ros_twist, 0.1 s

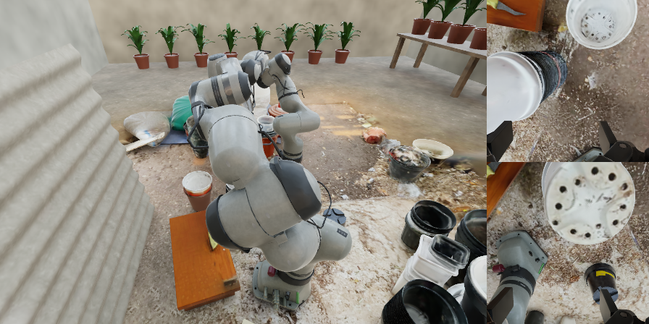R -178 -87 418, 30 -11 -95, 36 93 0, 88. L -319 86 378, 9 -14 -99, -60 78 -17, 88. Camera -121 -803 932, -11 79 -60, 99 14 0

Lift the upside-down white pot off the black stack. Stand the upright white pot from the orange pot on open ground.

right_twist: {linear: {x: -0.134, y: 0.016, z: 0.008}, angular: {x: -0.03, y: -0.17, z: 0.55}}
right_gripper: {position: 0.088}
left_twist: {linear: {x: -0.100, y: -0.027, z: -0.097}, angular: {x: 0.03, y: -0.05, z: -0.27}}
left_gripper: {position: 0.088}
